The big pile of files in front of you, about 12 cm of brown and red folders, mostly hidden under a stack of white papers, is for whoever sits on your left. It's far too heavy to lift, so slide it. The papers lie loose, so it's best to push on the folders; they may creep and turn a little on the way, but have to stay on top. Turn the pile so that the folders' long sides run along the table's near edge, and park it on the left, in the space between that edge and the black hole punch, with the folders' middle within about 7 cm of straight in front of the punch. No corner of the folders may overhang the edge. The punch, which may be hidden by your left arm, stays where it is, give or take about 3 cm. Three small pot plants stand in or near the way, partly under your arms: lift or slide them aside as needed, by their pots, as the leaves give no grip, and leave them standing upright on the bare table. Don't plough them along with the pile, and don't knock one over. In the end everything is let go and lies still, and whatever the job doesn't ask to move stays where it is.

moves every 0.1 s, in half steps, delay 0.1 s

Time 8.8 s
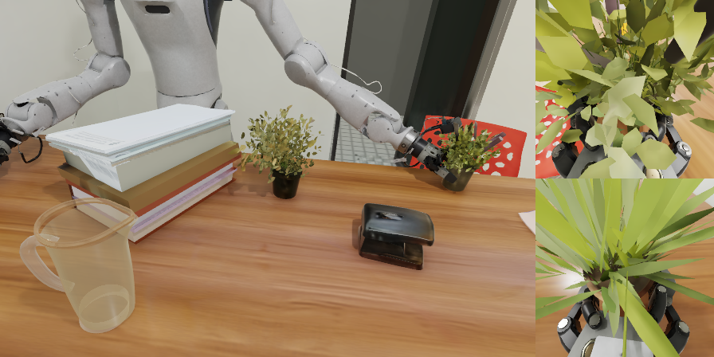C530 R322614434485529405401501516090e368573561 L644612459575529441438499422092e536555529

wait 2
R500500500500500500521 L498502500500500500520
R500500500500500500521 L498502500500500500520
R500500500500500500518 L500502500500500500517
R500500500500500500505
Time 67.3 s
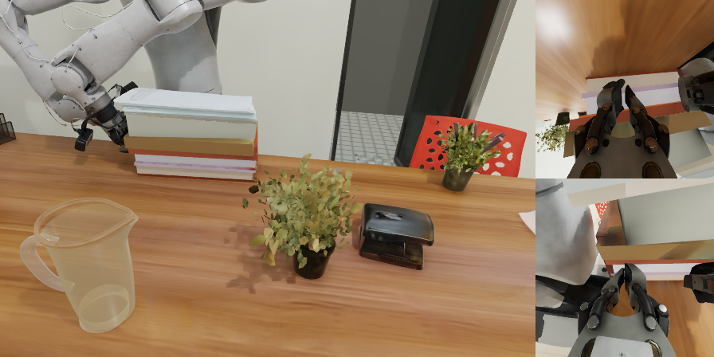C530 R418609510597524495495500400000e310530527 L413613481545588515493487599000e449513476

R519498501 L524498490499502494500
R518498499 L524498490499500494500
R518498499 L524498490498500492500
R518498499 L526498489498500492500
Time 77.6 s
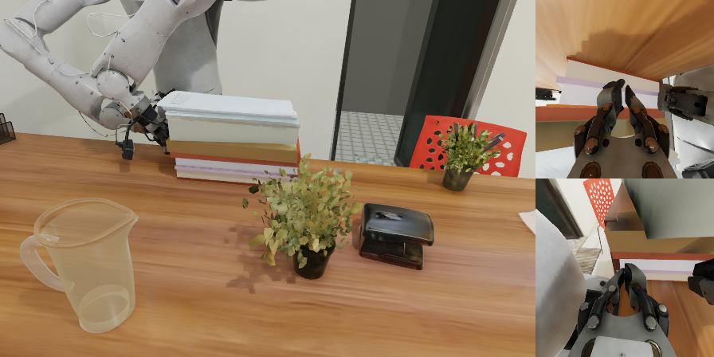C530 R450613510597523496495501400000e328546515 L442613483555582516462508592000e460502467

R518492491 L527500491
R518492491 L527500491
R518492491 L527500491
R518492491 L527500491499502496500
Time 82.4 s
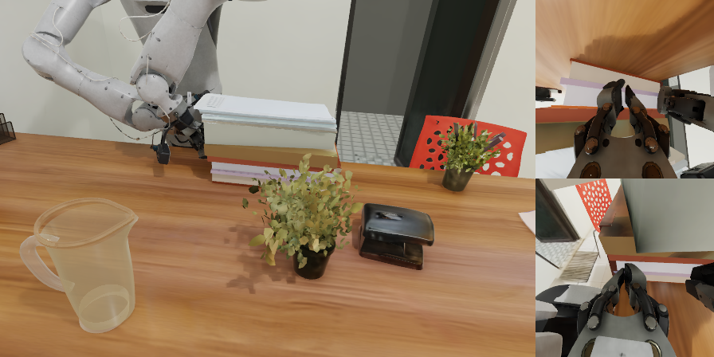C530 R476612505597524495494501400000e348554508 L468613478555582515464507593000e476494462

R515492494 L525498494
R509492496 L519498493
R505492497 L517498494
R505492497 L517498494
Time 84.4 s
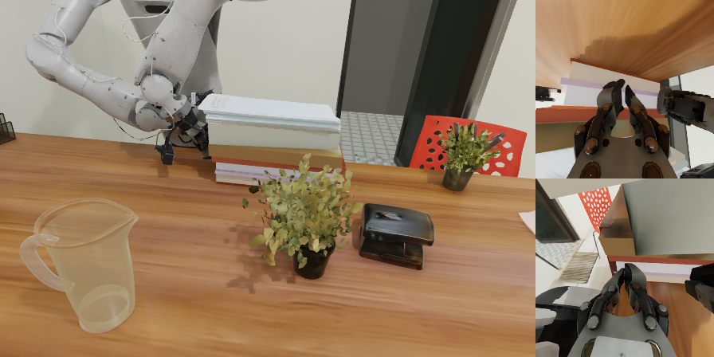C530 R479612504597524495494501400000e350555508 L471613478555582515464507593000e478493461

R516494492 L528498489
R516494492 L528498489
R516494492 L526498489
R516494492 L526500489
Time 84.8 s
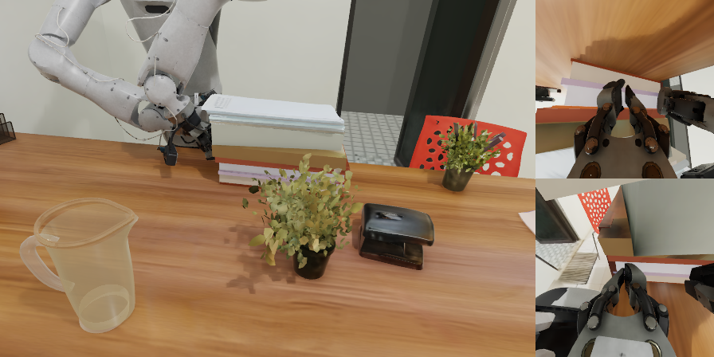C530 R481612503597524495494501400000e352555507 L474613477555582515464507593000e479493461

R516494492 L528500489
R516494492 L526500489
R517492494 L526498489
R515492494500502500500 L526498489
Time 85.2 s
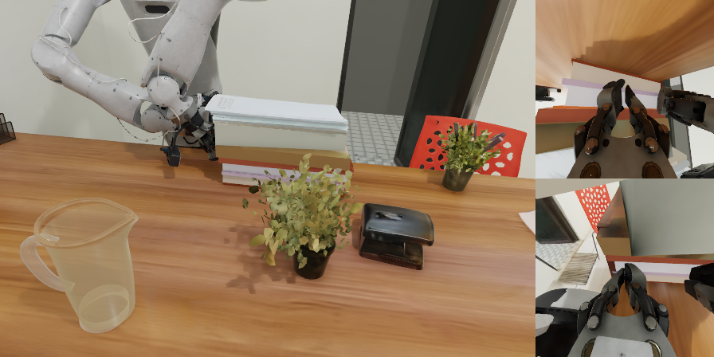C530 R483612502597524495494501400000e354556507 L476613476555582515464507593000e480492461

R516492492 L526498489
R516490492 L528500489
R518490491 L528500489
R519490493 L528498489
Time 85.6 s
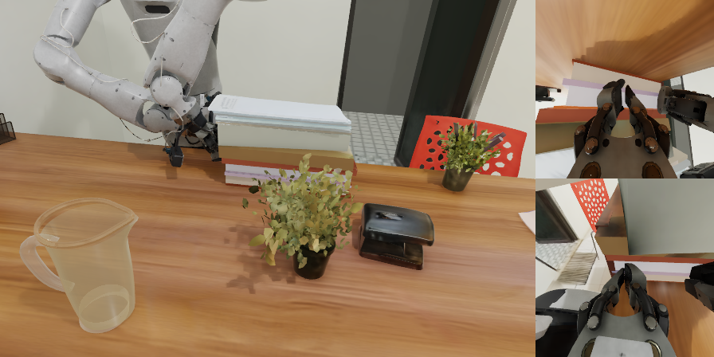C530 R485612501597525494494501400000e356556507 L478613475555582515464507593000e482492461

R519490493 L528498489
R517490494 L528498489
R516490492 L526500489
R516490492500502498500 L528500489
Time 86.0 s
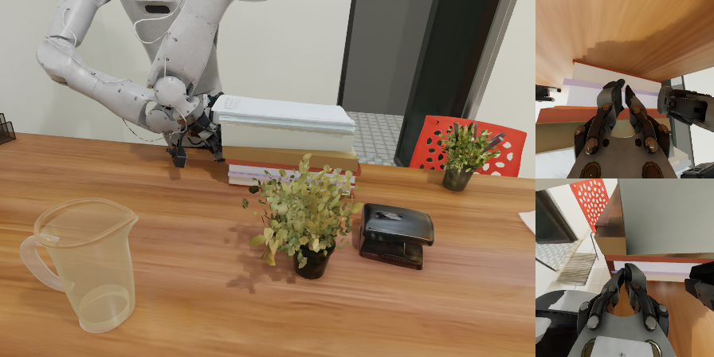C530 R487612501597525494494501400000e357556506 L480613475555582515464507593000e483491460

R519490493 L529498491
R519490493 L529498491
R516490492 L528498489
R516490492 L526498489
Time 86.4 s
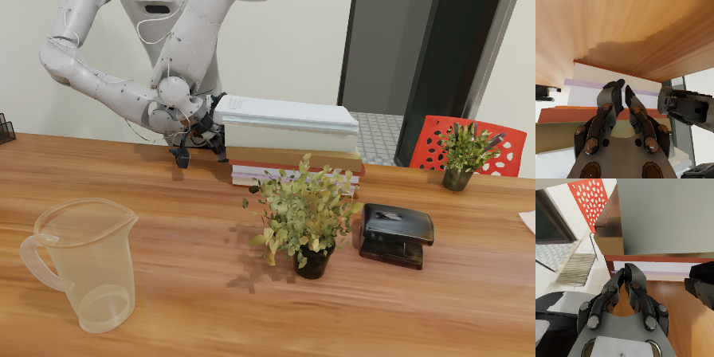C530 R490612500597525493493500400000e360557506 L482613474555582515464507593000e484491460

R516490492500502500500 L526498489
R519490493 L528498489e520502497
R519488493 L528500489e520504499
R519486493 L527498491
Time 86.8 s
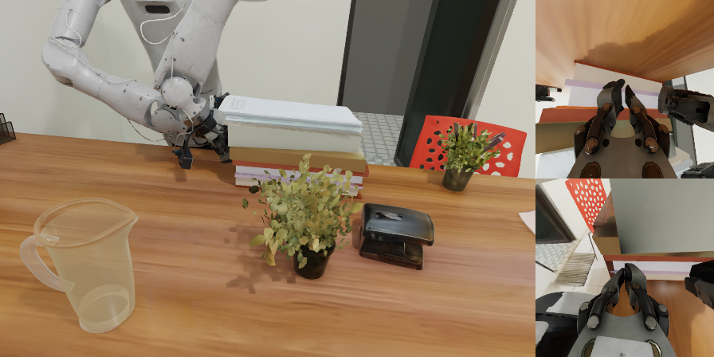C530 R491613499596526493493500400000e361557506 L484613473555582515464507593000e486491460

R517488494 L527498491
R519488493 L527498491
R518488491500502498500 L527498491
R518488491 L527498491
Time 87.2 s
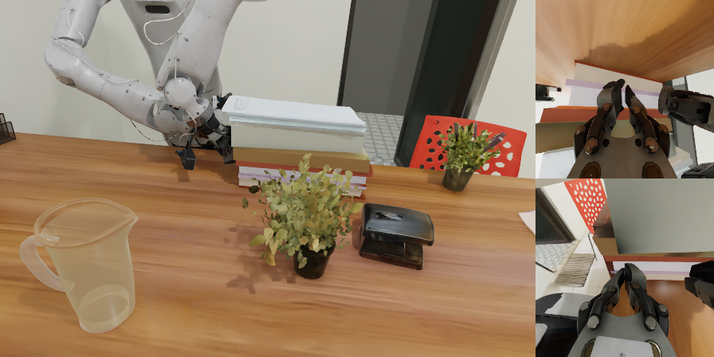C530 R494612499596526493492500400000e363557506 L486613472555582515464507593000e488490460

R518488491 L527500491
R518488491 L527500491
R518488491501504496500 L527498491
R518488491 L527498491
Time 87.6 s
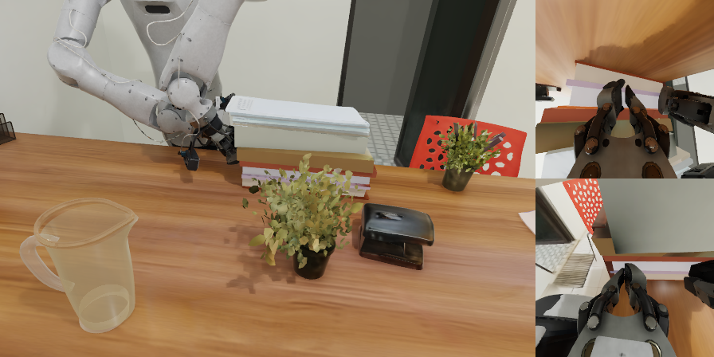C530 R496612498596527492492500400000e365557506 L489613471555582515464507593000e489490460

R519488493 L527498491
R519490493 L527498491
R518490491 L526500489
R516490492 L526500489
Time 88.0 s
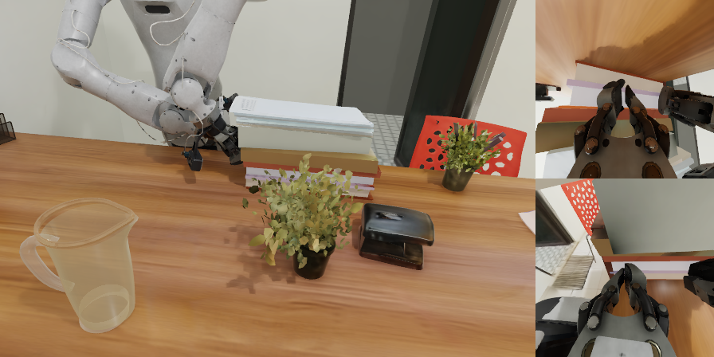C530 R498612497596526491491501400000e367558506 L491613471555582515464507593000e491490460

R517490494 L524498490
R517490494500502500500 L524498490
R519488493 L526498489
R519486493 L526498489
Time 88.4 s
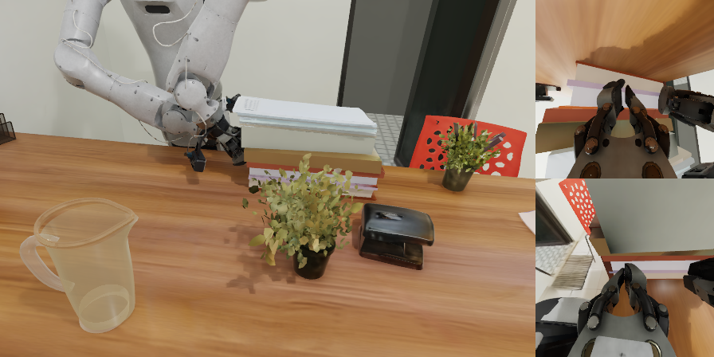C530 R500613496596527491490500400000e369558506 L493613470555582515464507593000e492489460

R518486491 L526498489
R518486491 L526498489
R518488491 L527500491
R519488493499502496500 L527498491
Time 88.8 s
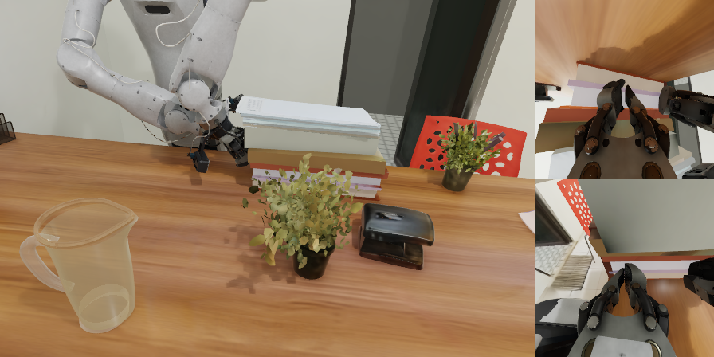C530 R502612495596527491490500400000e371558506 L495613469555582515464507593000e493489460

R519488493 L527498491
R519488493500502498500 L527498491
R519488493 L527498491e519504501
R519488493 L524498490e519504501
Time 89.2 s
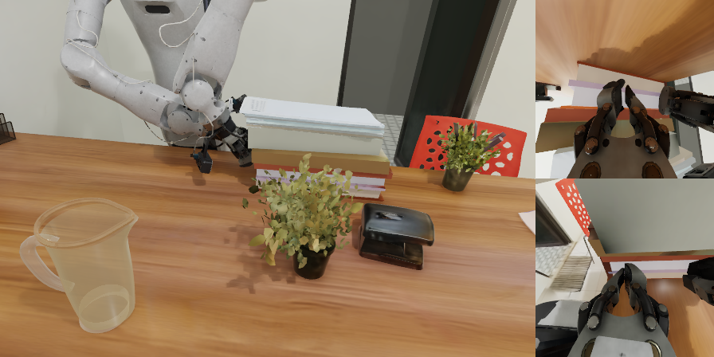C530 R504612495596527490490500401000e374558506 L498613468555582515464507593000e495488460

R519488493501504498500 L525498492
R517488494 L525498492
R519486493 L525500492
R518486491 L524500490
